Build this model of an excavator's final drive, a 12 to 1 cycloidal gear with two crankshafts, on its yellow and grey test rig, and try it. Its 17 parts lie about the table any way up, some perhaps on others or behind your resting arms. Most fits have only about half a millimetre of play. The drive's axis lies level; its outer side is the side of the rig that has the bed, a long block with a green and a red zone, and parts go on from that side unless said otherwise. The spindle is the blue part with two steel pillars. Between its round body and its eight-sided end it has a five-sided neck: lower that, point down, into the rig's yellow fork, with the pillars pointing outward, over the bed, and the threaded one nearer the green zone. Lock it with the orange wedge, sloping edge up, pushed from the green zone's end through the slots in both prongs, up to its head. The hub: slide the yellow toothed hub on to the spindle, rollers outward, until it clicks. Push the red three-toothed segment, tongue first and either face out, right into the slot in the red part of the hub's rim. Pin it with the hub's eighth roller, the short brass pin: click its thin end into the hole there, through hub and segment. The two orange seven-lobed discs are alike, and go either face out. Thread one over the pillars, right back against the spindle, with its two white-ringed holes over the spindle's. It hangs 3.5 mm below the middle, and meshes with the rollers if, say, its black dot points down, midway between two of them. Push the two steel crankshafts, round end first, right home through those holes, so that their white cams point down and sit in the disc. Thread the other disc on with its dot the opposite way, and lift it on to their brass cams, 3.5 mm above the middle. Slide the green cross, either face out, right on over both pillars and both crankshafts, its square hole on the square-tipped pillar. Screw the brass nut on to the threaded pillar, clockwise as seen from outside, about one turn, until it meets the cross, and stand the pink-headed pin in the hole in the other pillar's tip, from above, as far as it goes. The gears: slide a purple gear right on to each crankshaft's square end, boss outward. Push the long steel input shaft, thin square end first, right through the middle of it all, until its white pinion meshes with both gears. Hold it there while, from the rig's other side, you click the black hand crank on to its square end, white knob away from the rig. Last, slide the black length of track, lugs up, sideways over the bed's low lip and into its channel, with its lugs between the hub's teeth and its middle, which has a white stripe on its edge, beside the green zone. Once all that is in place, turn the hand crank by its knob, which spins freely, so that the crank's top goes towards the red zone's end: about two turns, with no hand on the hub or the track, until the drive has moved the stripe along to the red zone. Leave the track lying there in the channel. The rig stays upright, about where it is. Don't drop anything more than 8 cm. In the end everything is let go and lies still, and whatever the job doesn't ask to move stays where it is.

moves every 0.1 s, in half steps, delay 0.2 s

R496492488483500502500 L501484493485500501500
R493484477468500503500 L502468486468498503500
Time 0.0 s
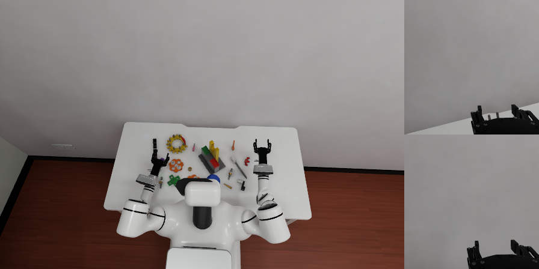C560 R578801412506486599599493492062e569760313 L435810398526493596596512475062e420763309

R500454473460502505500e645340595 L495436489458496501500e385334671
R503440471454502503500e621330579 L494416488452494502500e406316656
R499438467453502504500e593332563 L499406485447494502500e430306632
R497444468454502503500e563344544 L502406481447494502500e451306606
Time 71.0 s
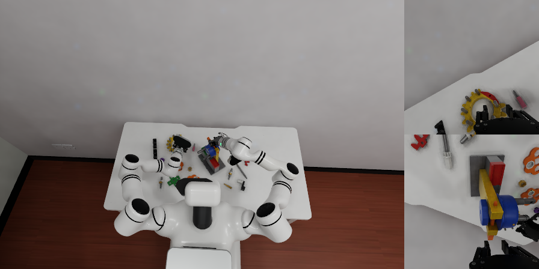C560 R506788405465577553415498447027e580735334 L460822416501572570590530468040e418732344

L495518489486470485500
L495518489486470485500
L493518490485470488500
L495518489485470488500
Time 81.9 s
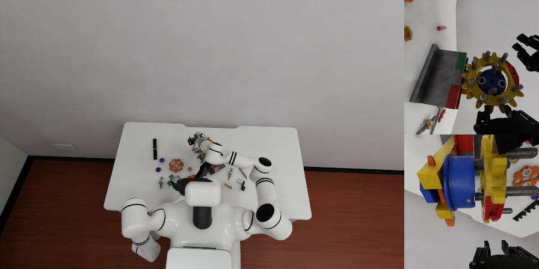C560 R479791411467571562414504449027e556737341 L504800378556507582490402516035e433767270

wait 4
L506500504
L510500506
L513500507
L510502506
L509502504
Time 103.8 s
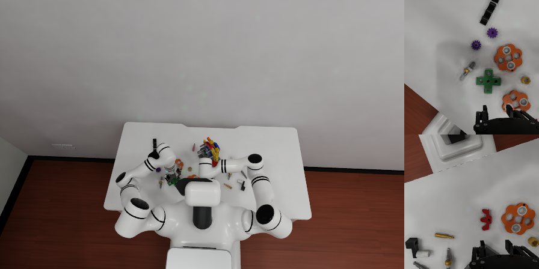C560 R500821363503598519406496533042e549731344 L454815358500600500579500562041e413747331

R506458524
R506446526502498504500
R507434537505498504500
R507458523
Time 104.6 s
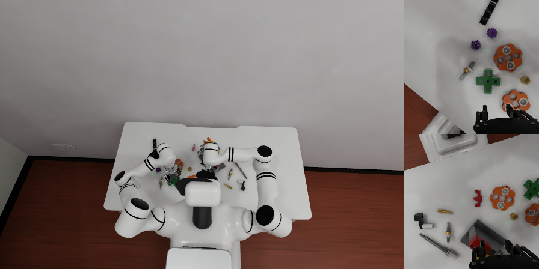C560 R502800373499598522405492531042e555719348 L454815359500600500579500562041e412746332

R506460526504500503500 Le494490505
R507448532504498503500
R509442540506500504500
R510450546506500504500
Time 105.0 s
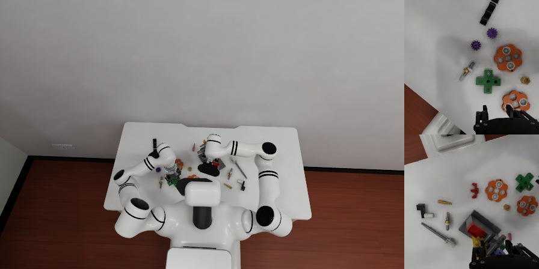C560 R503790379497597524405489530042e557713348 L454815359500600500579500562041e411745332

R515456555505500506500
R511470544505502504500
R511486544505500504500 L528510497500492500500
R509496554505498506500 L555522494500486500500
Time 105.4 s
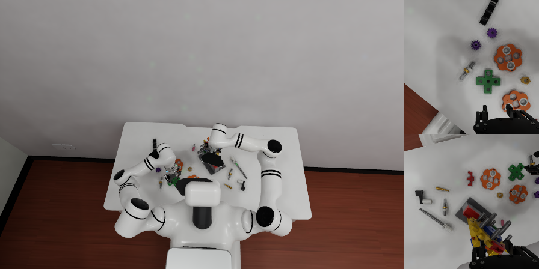C560 R506781388494596528406486530042e560709348 L454815358500600500579500562041e413745333

R512498554505502506500 L563522491499490498500
R512514554505500506500 L558520491499492498500
R513526561506498508500 L561522491500490500500
R517534563508500507500 L565524491500488500500
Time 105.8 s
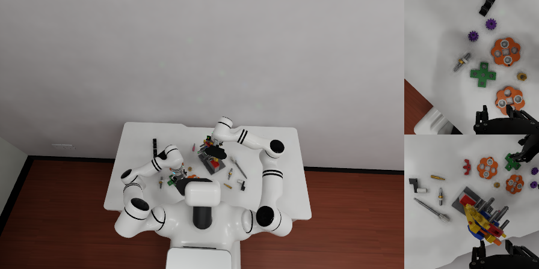C560 R507781399489594531406481527042e562710348 L464819357500600500572500569041e420748334

R516536562508500507500 L563522492499488498500
R513538561505498506500 L561522491499490498500e543498509
R516538562505500506500 L561522491502490499500e542494512
R507526537503502505500 L540512495
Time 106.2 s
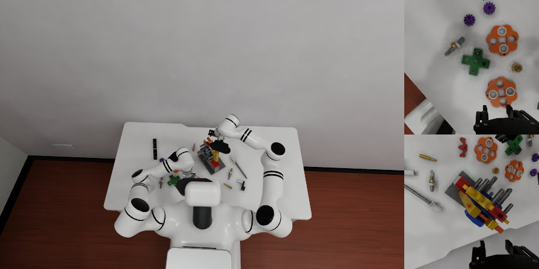C560 R511788412485592536406475524042e563714347 L476824356500600500565500576041e430750335

R502512513 L544514493500494500500
R496502502 L554522495500486500500
L563520491499490498500e546488510
L537512493e524480517
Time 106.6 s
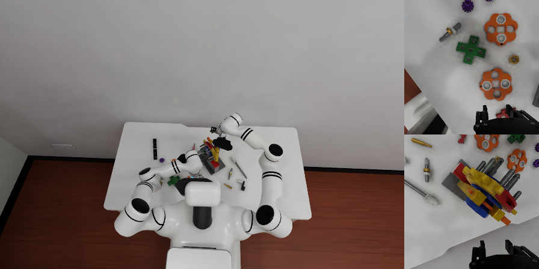C560 R512791417483591537407473525042e562716347 L486828355500600500559500581041e437749336

L528508497500496500500
L525510501500492500500
L531510495502494499500
L525508496e517482511
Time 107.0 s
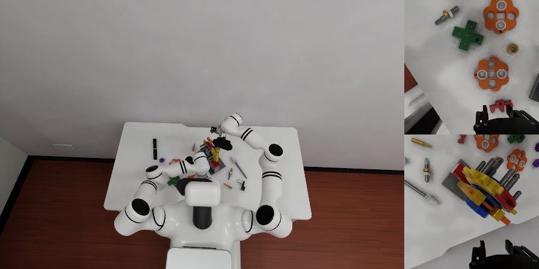C560 R512791417483591537407473525042e562716347 L493831354500600500555500584041e443746338

L522506495500498500500e514476518
L515502503
L514504502500498500500
L516506496499496498500
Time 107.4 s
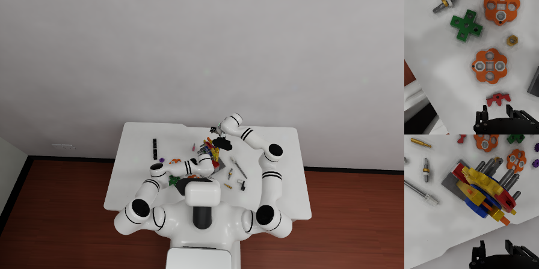C560 R512791417483591537407473524042e562716347 L497832354499600501553500585041e447744339

L518504495e511484508
L513502498e509480513
L504500503
hold
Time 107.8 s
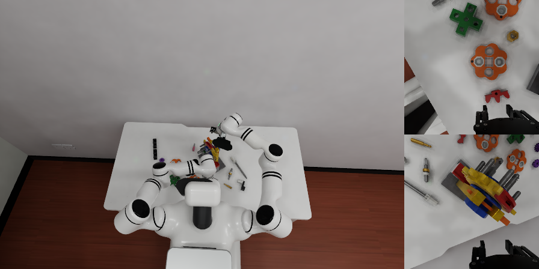C560 R512791417483591537407473524042e562716347 L500833353500600500551500586041e449743340

hold
hold
L500518500
L500532500
L500526496
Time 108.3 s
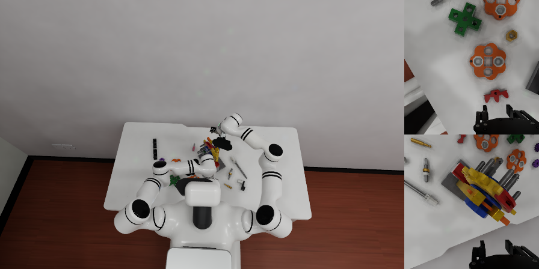C560 R512791417483591537407473524042e562716347 L500834354500600501551499586041e449742340

L501520497e506492504
L499522498e507490505
L499518503
L500512500
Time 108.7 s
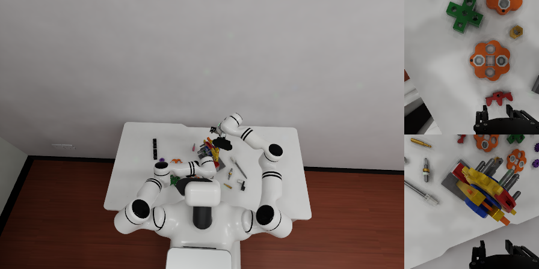C560 R512791417483591537407473524042e562716347 L500840353500600500551500586041e450742340

L504512498
L502514499
L501512497e507488505
L500512496e508486507
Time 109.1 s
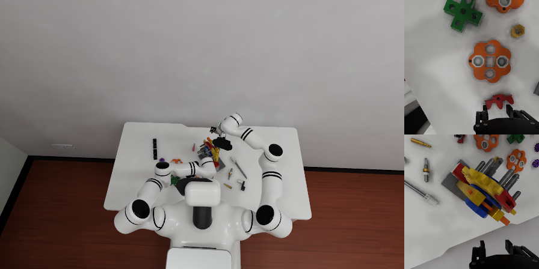C560 R512791417483591537407473524042e562716347 L500842354500600500551500586041e451742340

L500510504
L499508503
L501504497500500500494
L503502496500500500495
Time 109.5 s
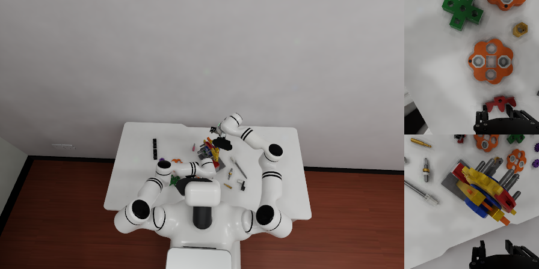C560 R512791417483591537407473524042e562716347 L499844354500600500551500586041e452741341

L501502497500500500461e505490506
L501502497500500500464e505490506
L502500499500500500467
L501500497500500500467
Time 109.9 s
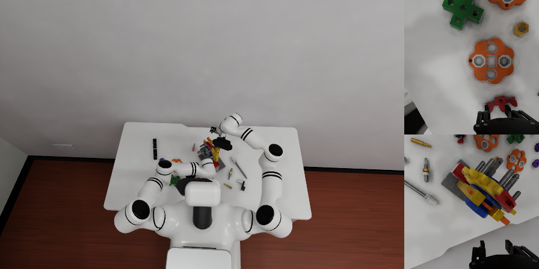C560 R512791417483591537407473524042e562716347 L499844354500600500551500586034e453740341

L501500497500500500467
hold
hold
hold
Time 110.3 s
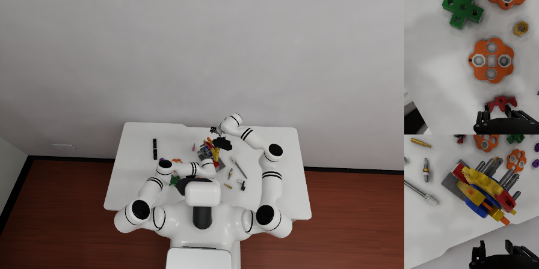C560 R512791417483591537407473524042e562716347 L500844353500600501551499586034e453740341

hold
L500490500
L500478500
L499458503
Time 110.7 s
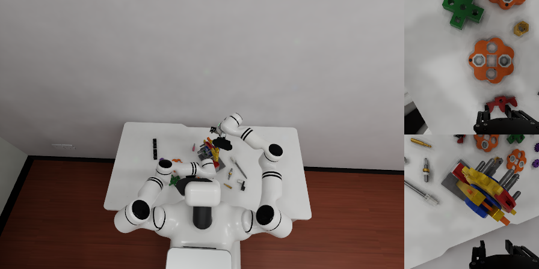C560 R512791417483591537407473524042e562716347 L500844353500600500551500586034e452739342

L500444504
L499464507
L499488507e500484509
Le505490504
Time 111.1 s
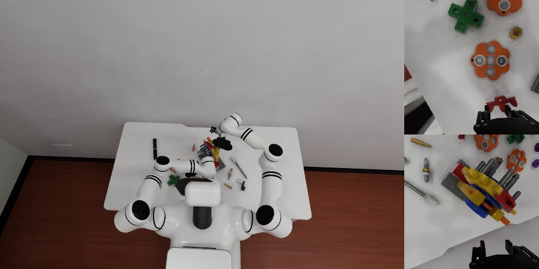C560 R512791417483591537407473524042e562716347 L499836353500600500551500586034e451736344

L502498504
hold
hold
hold
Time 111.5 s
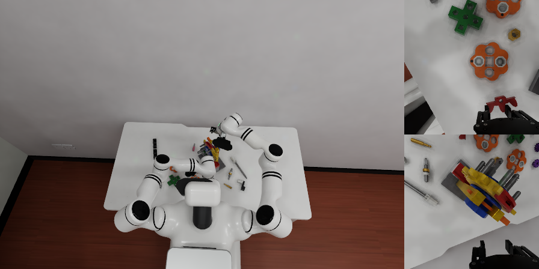C560 R512791417483591537407473524042e562716347 L499836353500600501551500586034e447733346

hold
L501462515503490487490
L501426529505482475490
L494412541508478471490
L494412537508476471490
L496412536508478471490
L494414537508478471490
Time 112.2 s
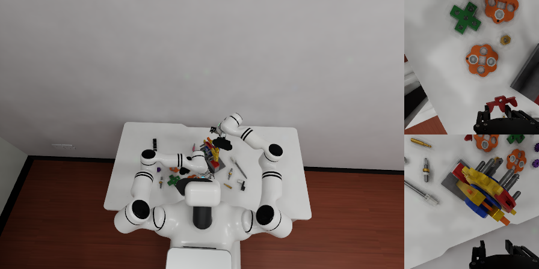C560 R512791417483591537407473524042e562716347 L501819359519598506536487592034e433729348

L494412537508476471490
L493412535506476472490
L494412537508478471490
L495414534508478471490
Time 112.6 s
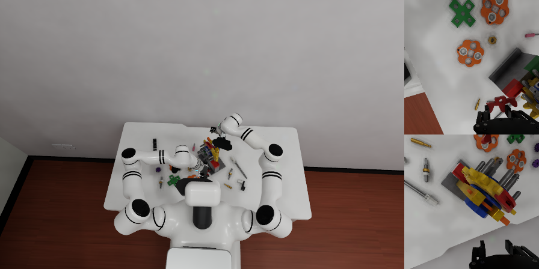C560 R512791417483591537407473524042e562716347 L501803365535592515519478596034e419724347

L495420534506478472490
L495424534506478472490
L494438532503478471490
L495450534502482470490
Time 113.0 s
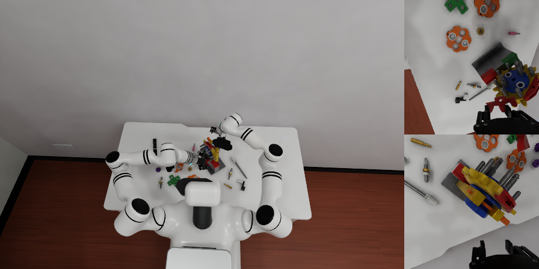C560 R512791417483591537407473524042e562716347 L501783372552581527495471596034e405723341

L495462534502482468490
L494468532499482467490
L495480530496484466490
L496486531496486466490
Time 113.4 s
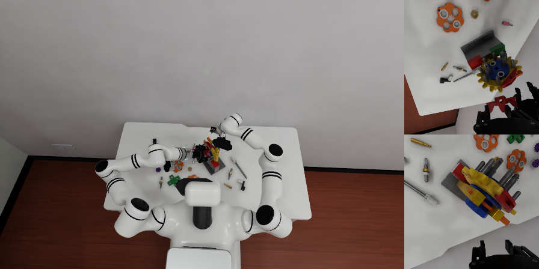C560 R512791417483591537407473524042e562716347 L501774378564569535479472594034e397726334

L498496530495486464490
L498498532495486464490
L496506531493486463490
L498510530493488463490
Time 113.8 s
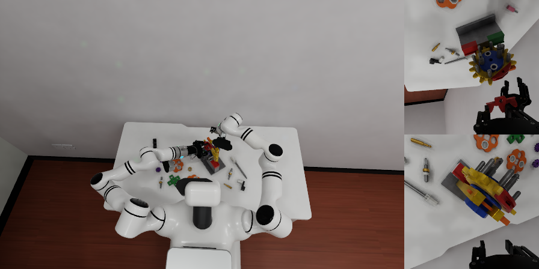C560 R512791417483591537407473524042e562716347 L500771386577549541463481591034e393736323

L498516530492488462490
L498516530491488460490
L498516532488486459490
L501516529488488459490
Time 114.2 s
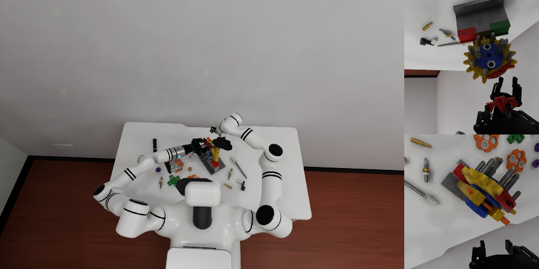C560 R512791417483591537407473524042e562716347 L500773392584530546454493589034e397748314

L503516528488490459490
L501514529490490458490
L503508514494494474490
L505510509493496481490
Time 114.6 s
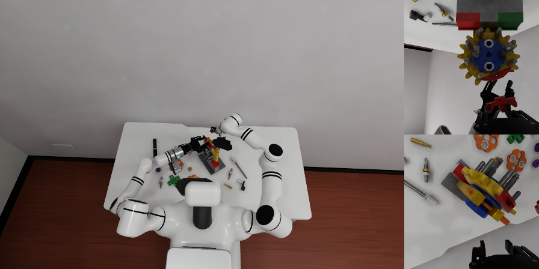C560 R512791417483591537407473524042e562716347 L499776399586509551448510585034e410760307

L501512515496496479490
L504512512495496482490
L507508501497498490490
L505510497
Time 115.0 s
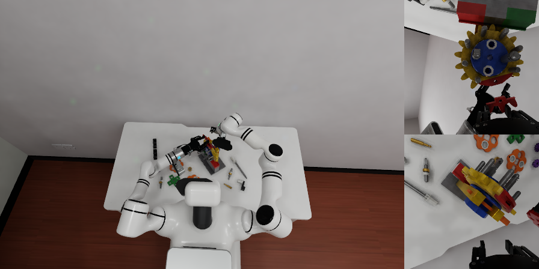C560 R512791417483591537407473524042e562716347 L499778401585500553448520583034e418764307

L504514495e497498504
L504512495e494496505
L503516496
L501512497
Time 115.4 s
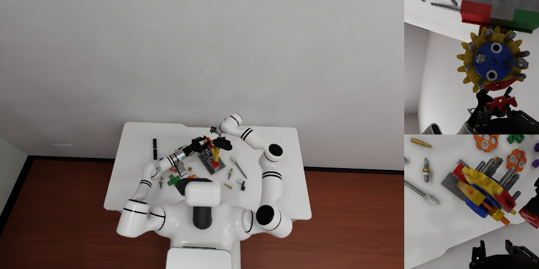C560 R512791417483591537407473524042e562716347 L500780401585498553448520583034e420765307

L503504496
hold
hold
hold
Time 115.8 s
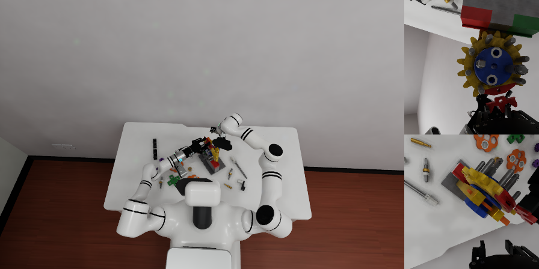C560 R512791417483591537407473524042e562716347 L501782400584499554448520583034e420765307

L501506497
L503510496
L501508497
L499506498
L499508498
L501508497e491496505
